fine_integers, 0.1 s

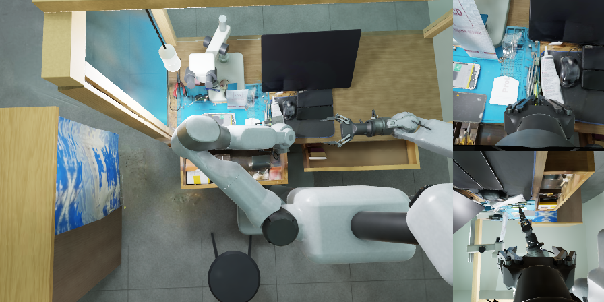R 308 -41 184, 0 99 -17, -100 0 0, 89. L 364 136 36, 35 -5 -94, 8 -99 8, 10. Camera 144 357 1164, 10 0 -100, -3 -100 0
30755,-4136,18380,-13349,13340,11247,8901,36374,13634,3616,30207,1373,5379,1025

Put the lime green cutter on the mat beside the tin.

30770,-4139,18389,-13345,13346,11236,8896,35774,13563,5661,30195,1238,5392,502
